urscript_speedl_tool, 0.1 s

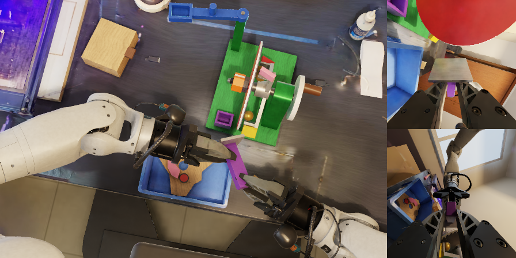R 91 912 118, -87 -13 47, 26 -94 22, 18. L 71 917 162, 95 22 -21, 27 -94 23, 18. Camera 1068, 0 97 23, 100 0 0

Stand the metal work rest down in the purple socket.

speedl(in_tool([0.005, -0.002, -0.004, 0.00, 0.00, 0.00]), a=5) # right
rq_move(99) # right
speedl(in_tool([0.003, -0.010, 0.002, 0.00, 0.00, 0.00]), a=5) # left
rq_move(255) # left
